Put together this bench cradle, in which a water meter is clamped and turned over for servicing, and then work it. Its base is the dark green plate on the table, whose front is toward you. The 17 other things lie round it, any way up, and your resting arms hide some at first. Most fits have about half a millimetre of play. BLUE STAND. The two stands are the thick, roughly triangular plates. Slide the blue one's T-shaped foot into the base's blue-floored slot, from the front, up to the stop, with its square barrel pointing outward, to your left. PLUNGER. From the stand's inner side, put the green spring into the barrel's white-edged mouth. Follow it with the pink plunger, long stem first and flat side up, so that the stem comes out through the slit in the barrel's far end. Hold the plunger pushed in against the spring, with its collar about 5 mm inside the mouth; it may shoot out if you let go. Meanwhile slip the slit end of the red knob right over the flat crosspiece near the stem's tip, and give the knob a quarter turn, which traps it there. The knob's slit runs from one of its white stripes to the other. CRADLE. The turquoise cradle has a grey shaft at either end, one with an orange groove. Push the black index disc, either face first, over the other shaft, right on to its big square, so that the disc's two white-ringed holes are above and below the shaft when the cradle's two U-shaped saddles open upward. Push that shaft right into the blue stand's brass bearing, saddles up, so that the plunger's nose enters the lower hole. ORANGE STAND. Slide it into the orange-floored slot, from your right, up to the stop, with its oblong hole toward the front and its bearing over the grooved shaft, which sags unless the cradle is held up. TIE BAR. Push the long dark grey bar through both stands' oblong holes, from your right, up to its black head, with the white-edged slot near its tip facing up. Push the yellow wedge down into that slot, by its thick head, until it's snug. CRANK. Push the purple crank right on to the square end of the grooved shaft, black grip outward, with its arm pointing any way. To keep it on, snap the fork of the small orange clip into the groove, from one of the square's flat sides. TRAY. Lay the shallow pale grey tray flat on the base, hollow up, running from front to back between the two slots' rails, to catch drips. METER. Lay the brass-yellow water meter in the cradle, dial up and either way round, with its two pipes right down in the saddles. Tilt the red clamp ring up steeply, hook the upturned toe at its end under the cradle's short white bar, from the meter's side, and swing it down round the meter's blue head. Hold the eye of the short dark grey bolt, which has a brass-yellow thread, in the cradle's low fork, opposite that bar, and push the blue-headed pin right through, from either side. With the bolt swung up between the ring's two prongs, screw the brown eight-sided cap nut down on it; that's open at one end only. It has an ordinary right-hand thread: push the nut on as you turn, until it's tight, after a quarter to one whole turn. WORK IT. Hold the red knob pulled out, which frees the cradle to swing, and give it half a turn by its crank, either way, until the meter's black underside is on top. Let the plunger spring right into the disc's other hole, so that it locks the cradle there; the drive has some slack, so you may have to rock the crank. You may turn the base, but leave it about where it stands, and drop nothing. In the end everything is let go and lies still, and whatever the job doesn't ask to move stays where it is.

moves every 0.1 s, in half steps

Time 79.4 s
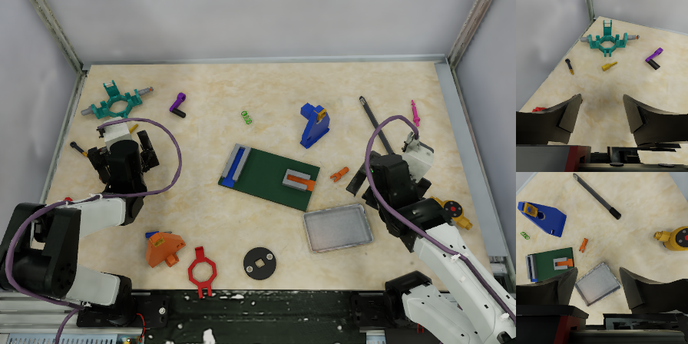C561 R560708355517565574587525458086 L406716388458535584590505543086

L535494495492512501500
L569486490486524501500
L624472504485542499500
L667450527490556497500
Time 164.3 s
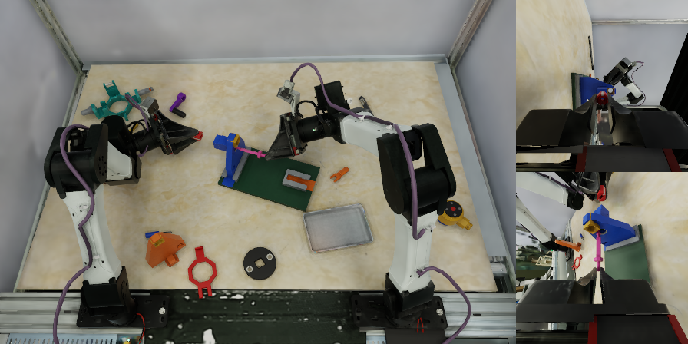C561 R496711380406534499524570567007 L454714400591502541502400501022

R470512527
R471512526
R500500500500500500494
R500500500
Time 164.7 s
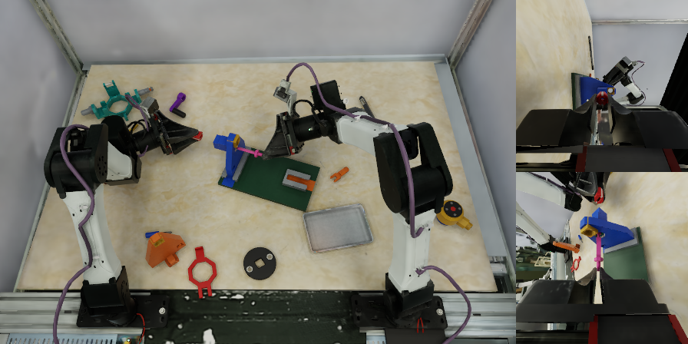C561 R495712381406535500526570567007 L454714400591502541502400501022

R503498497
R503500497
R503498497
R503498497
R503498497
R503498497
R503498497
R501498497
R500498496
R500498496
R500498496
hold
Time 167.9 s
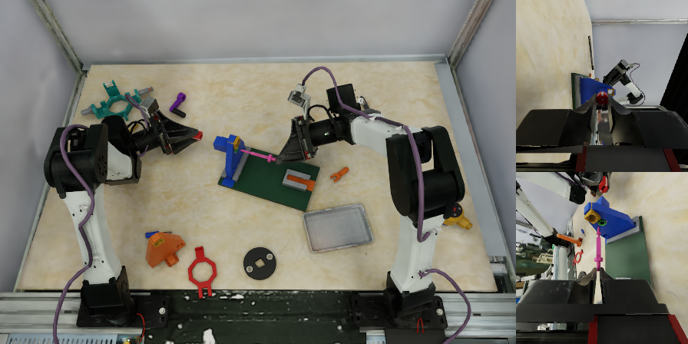C561 R503711377405532498522570568007 L454714400591502541502400500022

R503504501
R503504501
R503504503
R501502504
R501502504
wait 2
R500506506501502497494
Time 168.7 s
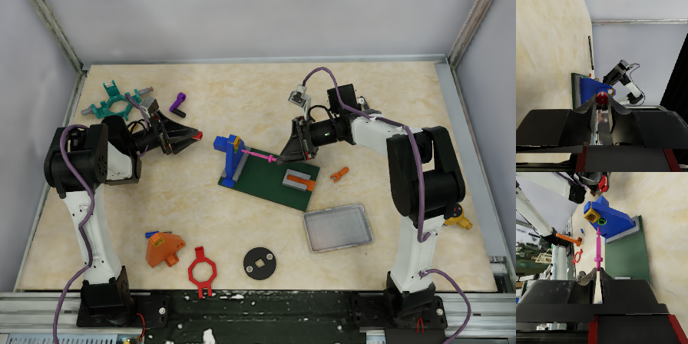C561 R503712377406533498523569568007 L454714400591502541502400500022

R502510510503504497494
R502512510
R497512510
R490510508
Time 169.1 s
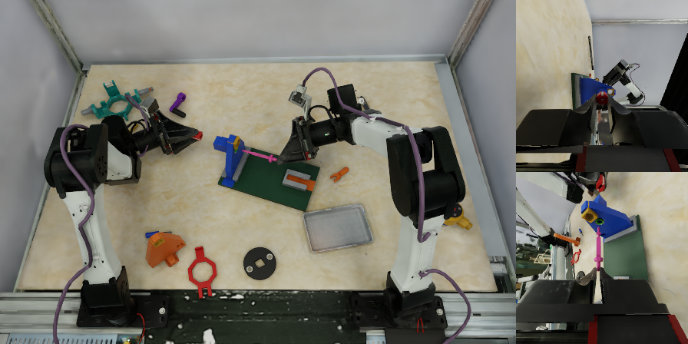C561 R504712378406534499524569569007 L454714400591502541502400500022

R490508508
R491508505
R493508505
R495508504
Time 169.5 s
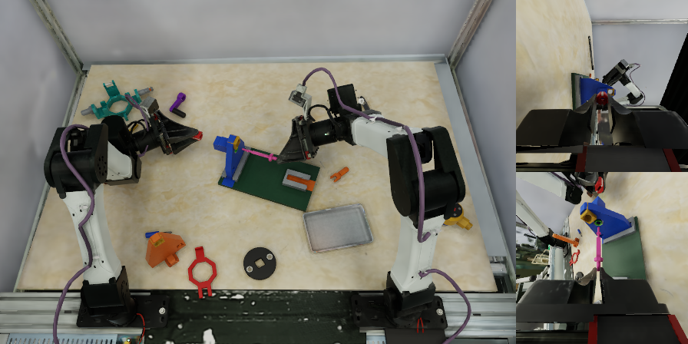C561 R504713378406534500525568569007 L454714400591502541502400500022

R495506504
R495506504
R495506504
R496508501
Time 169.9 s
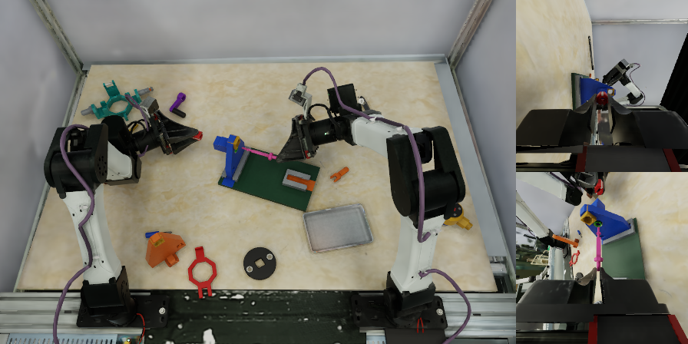C561 R503712379406534501525567570007 L454714400591502541502400500022

R496508500
R497510497
R497508497
R499508496
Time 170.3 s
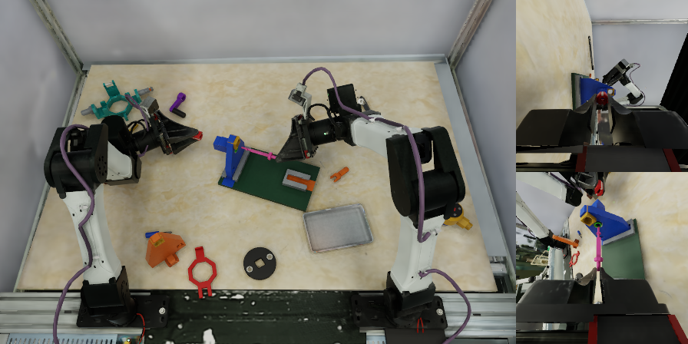C561 R503712379406534501525567570007 L454714400591502541502400500022

R499508498
R499506498
R500504500
hold
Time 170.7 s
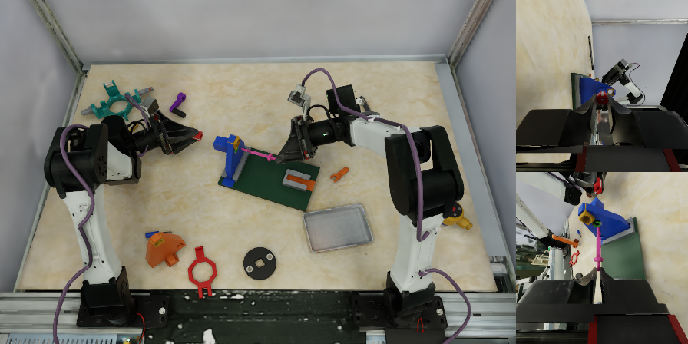C561 R503713379406534501525568569007 L454714400591502541502400500022

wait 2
R497496499
R497494497
R497494497
R497494497
R499494498
R500494500
R500494500
R500494500
R500494500
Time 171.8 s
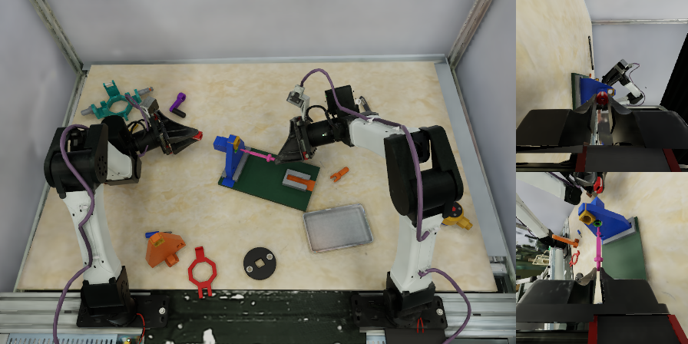C561 R502714379406534500525568569007 L454714400591502541502400500022

R500494500
R500494500
R500494500
R500496500
R500494500
R500494500
R500494500
R500494500
R501494502
R501494502
R501494502
R501496502
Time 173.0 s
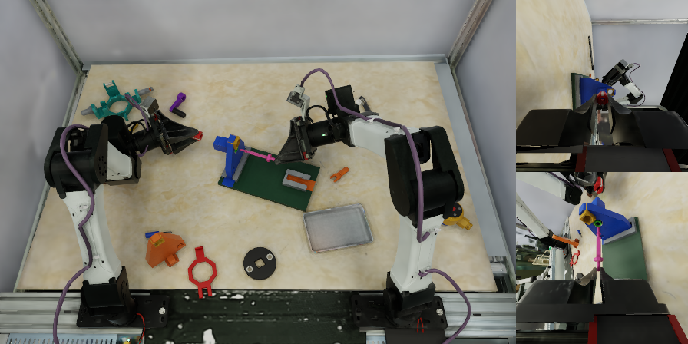C561 R502713378406534501525568569007 L454714400591502541502400500022

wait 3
R495500504
R490500508
R488500509500502500494
R485500510
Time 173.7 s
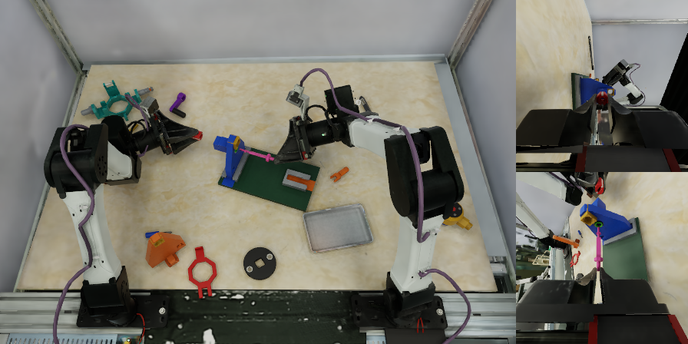C561 R502713378406534501525568569007 L454714400591502541502400500022

R482500514
R480502514
R482502514
R481502516
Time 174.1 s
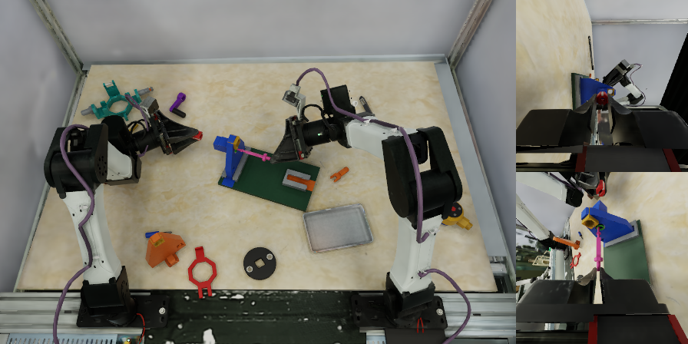C561 R500712378406534501525568569007 L454714400591502541502400500022

R479504519
R478504521
R477504524
R477506524
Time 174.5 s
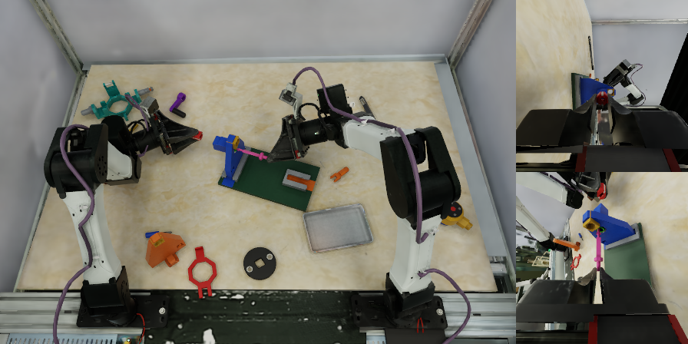C561 R497712379406534501526568569007 L454714400591502541502400500022

R475508525
R474510523
R474510523
R474508523
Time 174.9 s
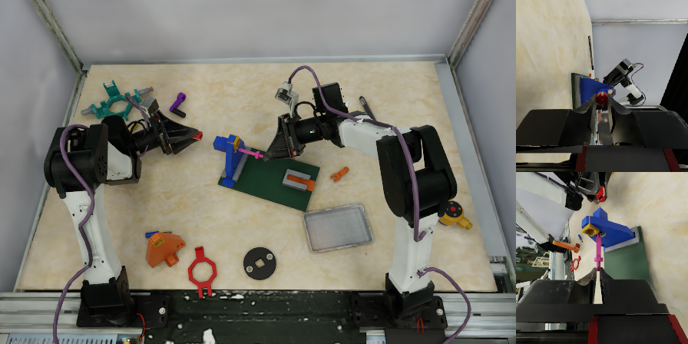C561 R495712380406534502526568568007 L454714400591502541502400500022

R473508523
R474508523
R473506523
R474508523
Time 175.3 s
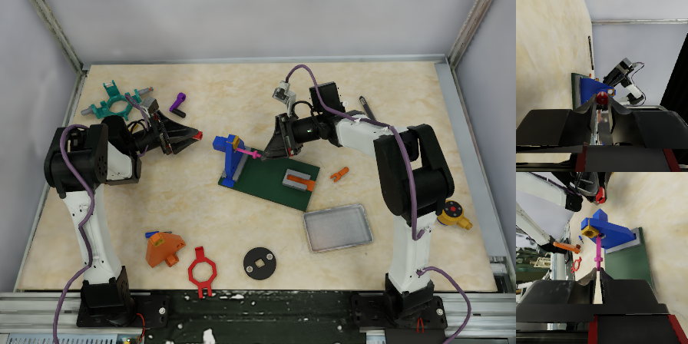C561 R494712380406535501526569567007 L454714400591502541502400500022

R471508524
R467508526
R467508526507498502494
R469508525507498502494
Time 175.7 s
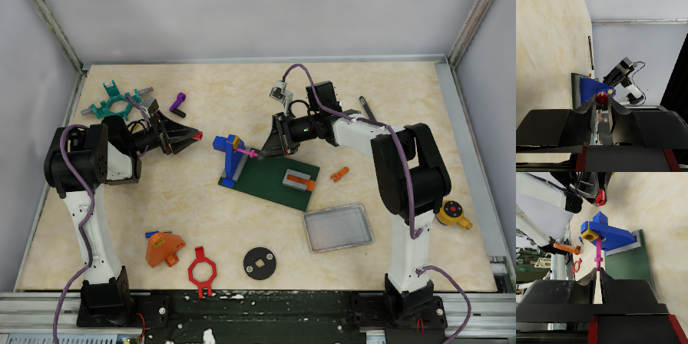C561 R492712381406535501526570567007 L454714400591502541502400500022

R471508524507498502494
R469506525506500500494
R467506526
R465508526506500500494
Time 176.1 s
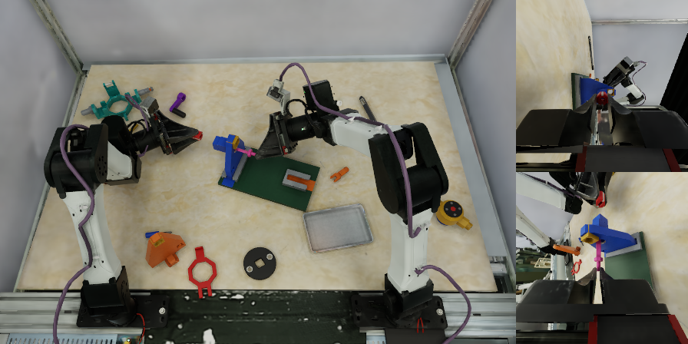C561 R491712381406535501526570567007 L454714400591502541502400500022

R500500500500500500494
R500500500
R500500500
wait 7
R504500499507498502494
R510498498512496504494
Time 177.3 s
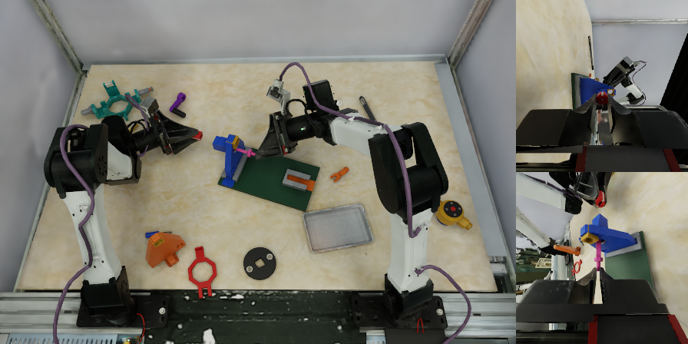C561 R491712381406535501527570566007 L454714400591502541502400500022

R519498493510496505494
R524494491508494505494
R532492488506496504495
R537492484501496504495
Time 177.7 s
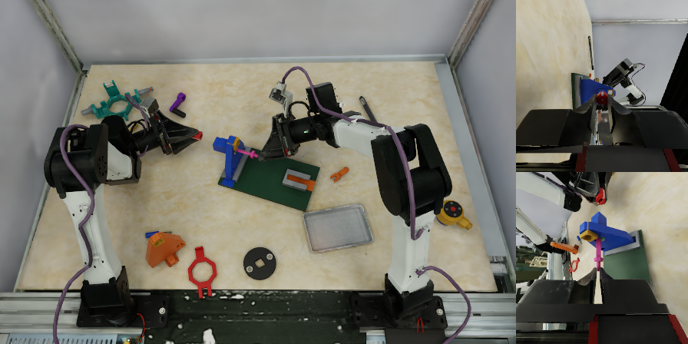C561 R493713380406535502526567570007 L454714400591502541502400500022

R540496480
R539496479497496503494
R529498480495494504494
R526500479494494502494
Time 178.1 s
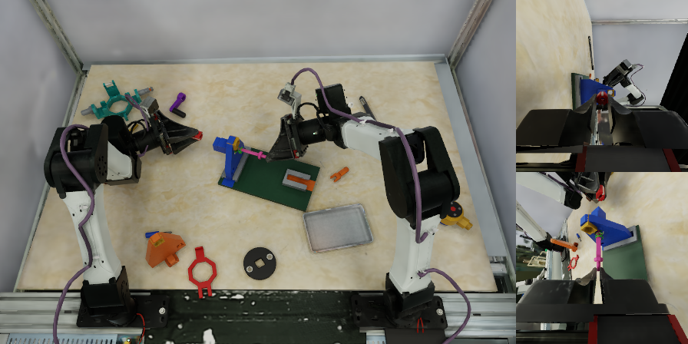C561 R497712380406535503526566571007 L454714400591502541502400500022

R524500480494494502494
R526500477494496502494
R523496481493496503494
R523496481493498503494
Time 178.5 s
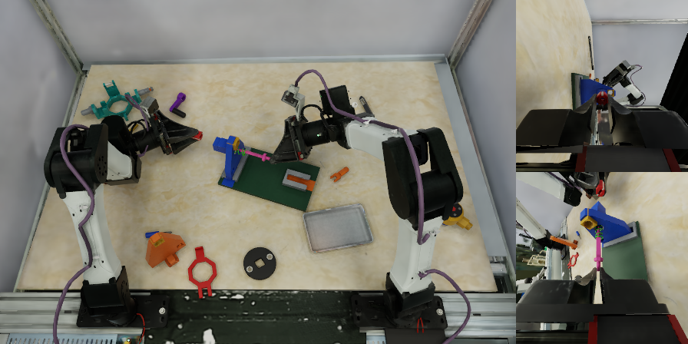C561 R500713378406535502526565571007 L454714400591502541502400500022

R522496485493498505494
R526496484493498505494
R522496485493498505494
R516496485493498503494
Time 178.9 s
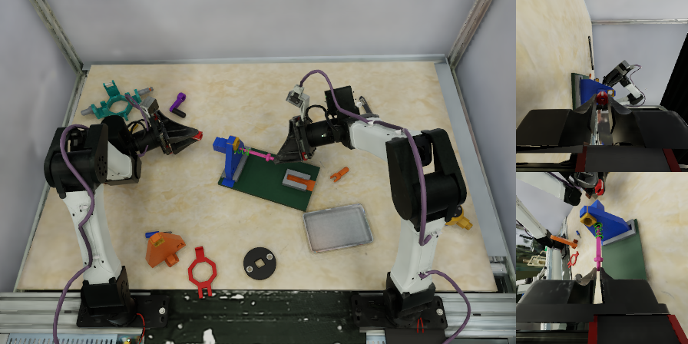C561 R502712378406535503527565571007 L454714400591502541502400500022

R509496486493496503494
R507496484493496503494
R508496486493496503494
R506496487493496505494
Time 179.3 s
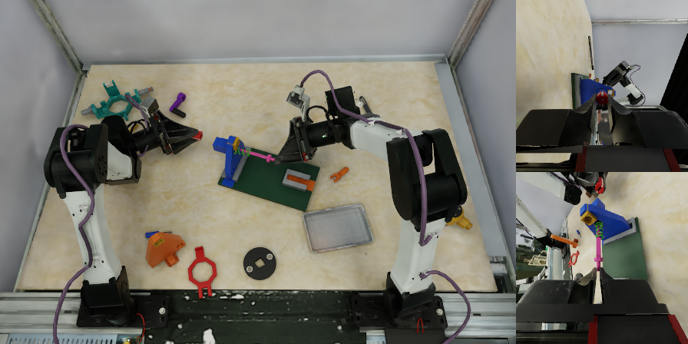C561 R502713377406535502526566570007 L454714400591502541502400500022

R505496490495496504494
R504496494
R503498497
hold
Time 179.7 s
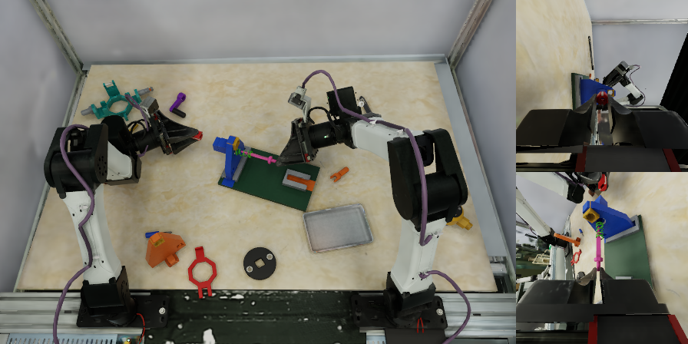C561 R503712376406534500524568569007 L454714400591502541502400500022

hold
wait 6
R500504506
R502506512504500499494
R503510514
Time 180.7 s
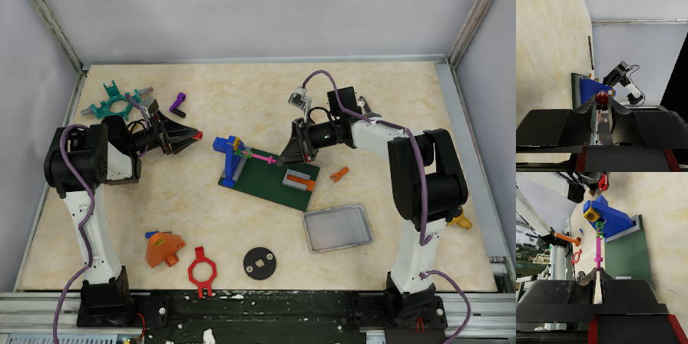C561 R503712376406533500524568569007 L454714400591502541502400500022

R496510512
R487508511497500499494
R487508510
R490508513
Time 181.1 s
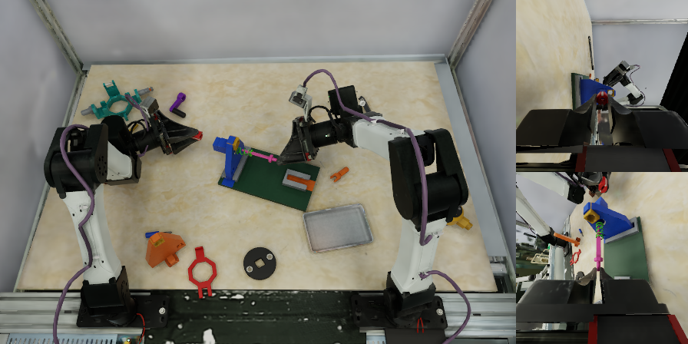C561 R503711377406533500524567571007 L454714400591502541502400500022

R491512510
R492514507
R492516507495502498494
R492516507
